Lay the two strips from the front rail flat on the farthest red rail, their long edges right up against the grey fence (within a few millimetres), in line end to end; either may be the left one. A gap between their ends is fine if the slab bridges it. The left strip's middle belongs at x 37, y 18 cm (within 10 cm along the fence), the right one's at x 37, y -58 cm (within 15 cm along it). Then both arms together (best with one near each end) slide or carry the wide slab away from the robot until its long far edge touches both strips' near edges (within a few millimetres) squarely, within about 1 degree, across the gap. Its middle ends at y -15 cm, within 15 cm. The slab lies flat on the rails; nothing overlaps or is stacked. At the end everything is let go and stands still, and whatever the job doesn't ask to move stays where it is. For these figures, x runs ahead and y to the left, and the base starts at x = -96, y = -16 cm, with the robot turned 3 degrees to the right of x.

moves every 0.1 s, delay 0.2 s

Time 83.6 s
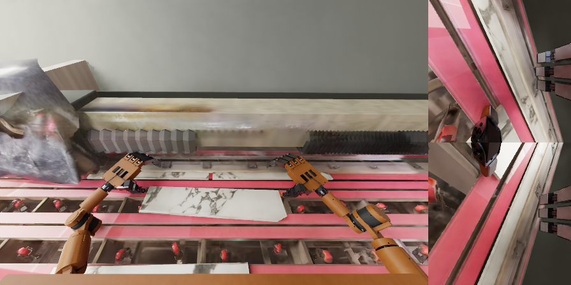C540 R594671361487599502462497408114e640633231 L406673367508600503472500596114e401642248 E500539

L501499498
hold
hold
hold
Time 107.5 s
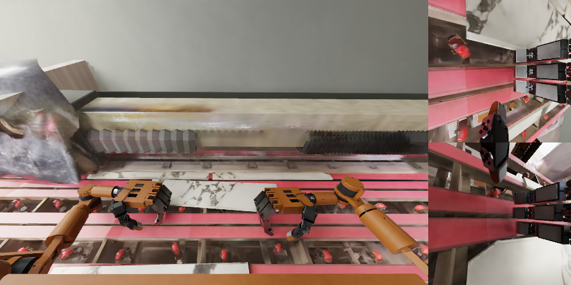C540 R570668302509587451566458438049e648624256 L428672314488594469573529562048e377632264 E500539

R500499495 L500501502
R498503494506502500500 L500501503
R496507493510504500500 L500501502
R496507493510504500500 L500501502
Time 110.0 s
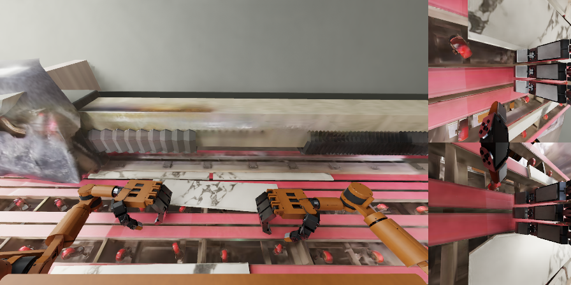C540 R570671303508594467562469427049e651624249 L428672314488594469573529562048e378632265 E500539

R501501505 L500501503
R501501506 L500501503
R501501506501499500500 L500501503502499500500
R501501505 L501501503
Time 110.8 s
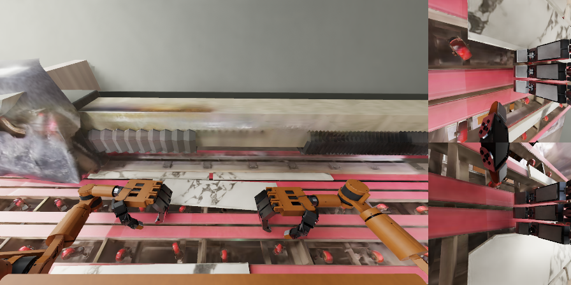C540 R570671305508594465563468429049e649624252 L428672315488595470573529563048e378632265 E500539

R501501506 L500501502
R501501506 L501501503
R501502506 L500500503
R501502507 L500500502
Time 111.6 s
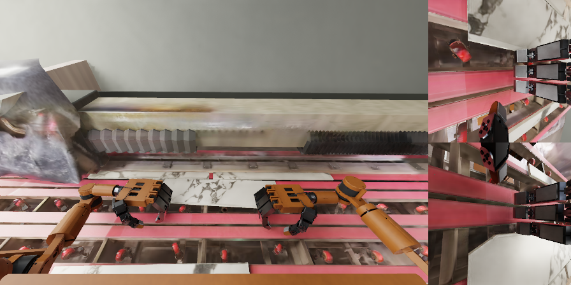C540 R571671308508593465564468430049e648624256 L428672316488595471573528563048e378632265 E500539

R501501505 L500501502
R501501504 L500501502
R500501502 L500501502
hold
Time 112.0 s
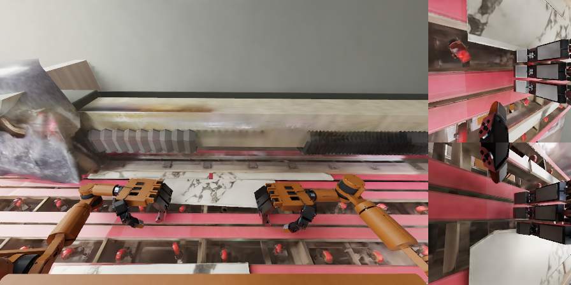C540 R572671311508594468564470429049e647624258 L428672316488595471573528563048e378632266 E500539

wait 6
R500496499499499500500
R500493499497499500500
R501495494
R500497488
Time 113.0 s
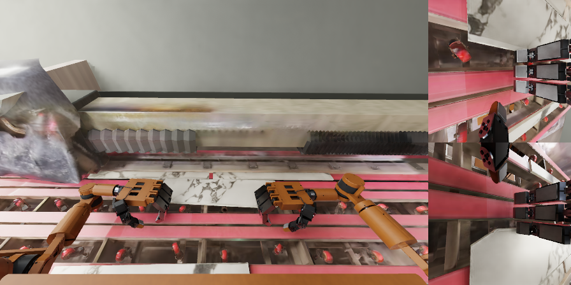C540 R572670311509594467564469430049e647624258 L428672316488595471573528563048e378632266 E500539

R500501488
R500505490
R500505496
R500505500
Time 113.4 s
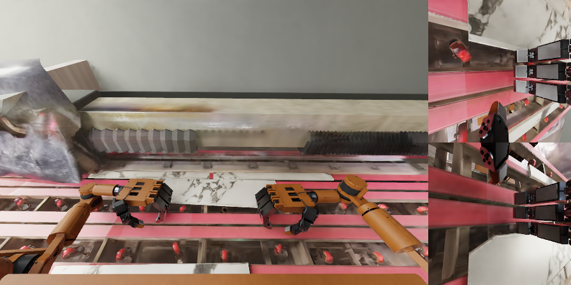C540 R572670308509594466564468430049e649623256 L428672316488595471573528563048e378632266 E500539

R500503504
R500501506
R500500506
R500500505 L500500502
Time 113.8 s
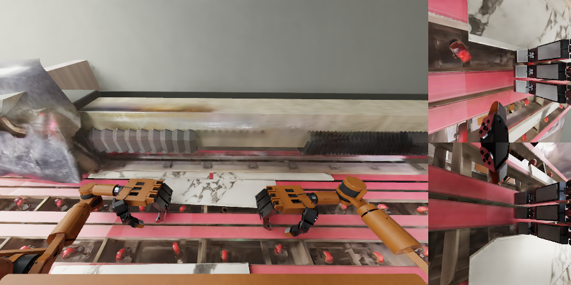C540 R572671307509593465564468430049e648624256 L428672316488595471573528563048e378632266 E500539

R500500504 L500500502
R500500504 L500501502
R500500504 L500501502
R500501505 L500501503
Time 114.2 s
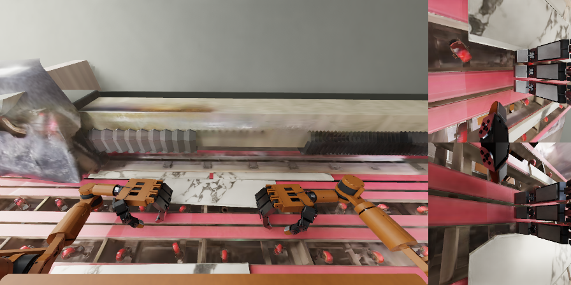C540 R572671308509593464565467431049e647624258 L428672316488595471573528563048e378632266 E500539

R500501505 L500501503
R500501505 L500501503
R500501506 L501501503
R500501506 L500501503
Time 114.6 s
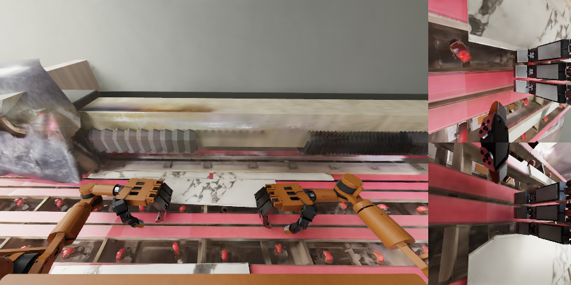C540 R572671309509593463565467432049e646624259 L428672316488595470573528562048e378632266 E500539

R500501506 L500501503
R500501505 L500501503
R500501504 L500501503
R500501503 L500501502
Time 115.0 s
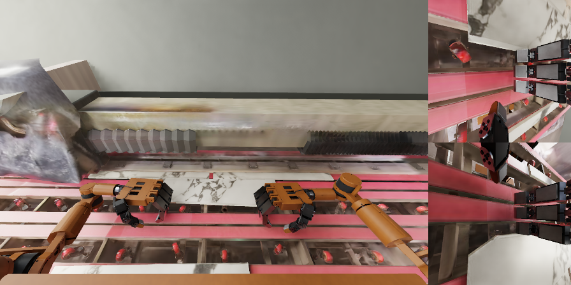C540 R572671310509592463565466432049e646624260 L428672316488595470573529562048e378632266 E500539

R500501503 L500501502
R500501504 L500501503
R500501504 L500501503
R500502503 L500501502
R500501503 L500501503
R500501503 L500501503
R500501501 L500500500
R500501499 L500501498
R500499494 L500499494
R500497490 L500497490
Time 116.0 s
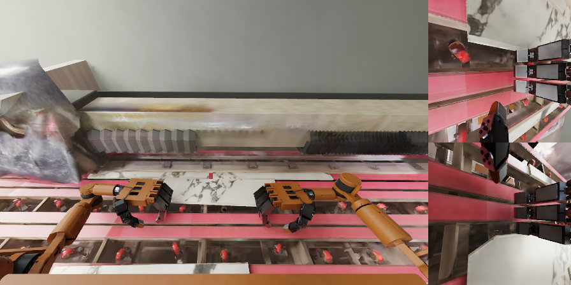C540 R571671310509592463565467432049e646624260 L428672316488595470573529562048e378632266 E500539

R500489486 L500490485
R500482483 L499483482
R503482475500500500505 L497483475500500500506
R506484467499500500505 L495485467500500500506
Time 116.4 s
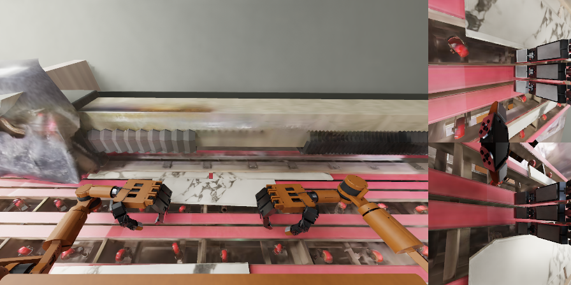C540 R571668306509594466564468430049e650623254 L429668312489595472572527564048e377634259 E500539

R507486460 L493487460
R508488458 L492489457
R508488457500500500506 L492490457500500501507
R507488458500501500506 L493490458500500501507
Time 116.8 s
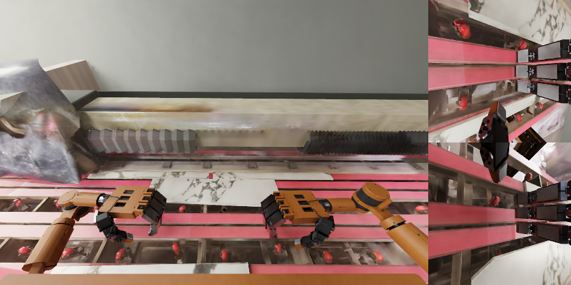C540 R573661292509593466565468431053e658619241 L427661297489595472572527564053e374637246 E500539

R506491468 L495492468
R504495478 L496495478
R502498489 L498498490
R501499497 L499500497e504502498
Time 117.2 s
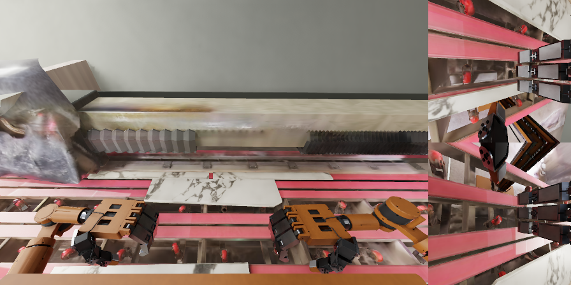C540 R576657277509593465564468430059e666612228 L424658283488595472572528563060e372638232 E500539

Le505502500
hold
hold
hold
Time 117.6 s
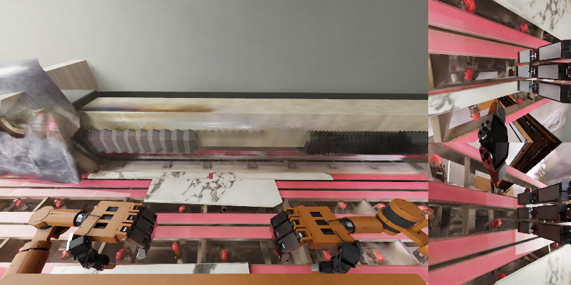C540 R576657275509593466564468430059e667611226 L423657280488595472572528563060e372638229 E500539

hold
hold
hold
hold
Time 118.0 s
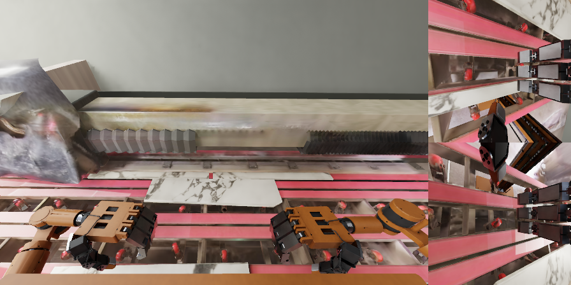C540 R576657275509593465564468430059e667611226 L423657280488595472572528563060e372638229 E500539

hold
hold
hold
hold
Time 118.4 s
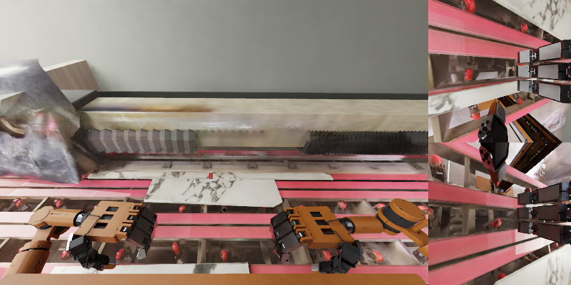C540 R576657275509593466564468430059e667611226 L423657280488595472572528563060e372638229 E500539

hold
hold
hold
hold
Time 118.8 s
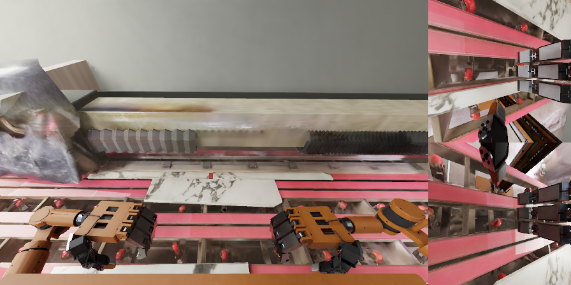C540 R576657275509593466564468430059e667611226 L423657280488595472572528563060e372638229 E500539

done
